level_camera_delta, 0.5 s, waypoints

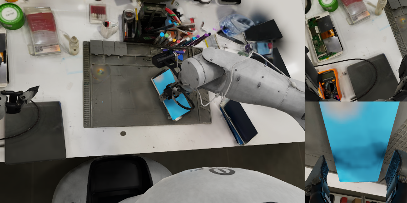R 306 818 238, 0 100 -1, 88 1 48, 91. L -159 631 186, 17 61 77, 98 0 -21, 120. Camera 856, 27 93 23, 96 -28 0

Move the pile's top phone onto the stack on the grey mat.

R525453496500500500501 L556511506489513506471
